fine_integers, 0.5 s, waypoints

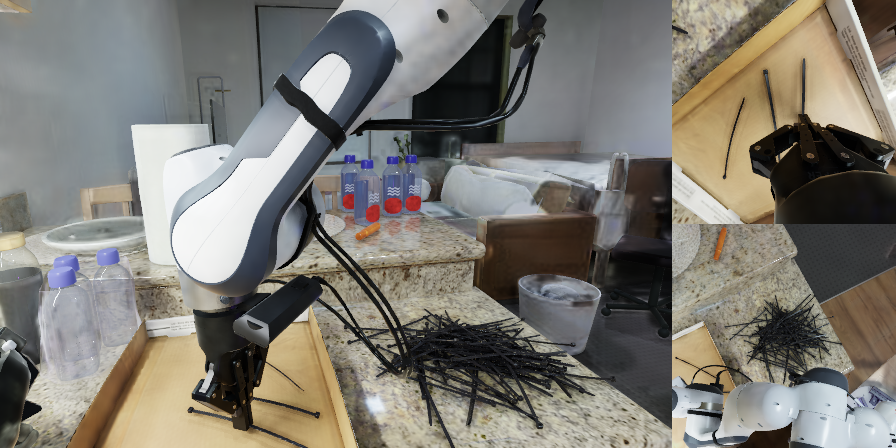R 456 332 25, -6 -5 -100, -67 75 0, 3. Camera 1 412 399, 87 -42 -25, -44 -90 -1
45613,33179,2513,10945,-28690,385,344

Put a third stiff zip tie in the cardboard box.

45527,32825,4764,10942,-28693,377,1375
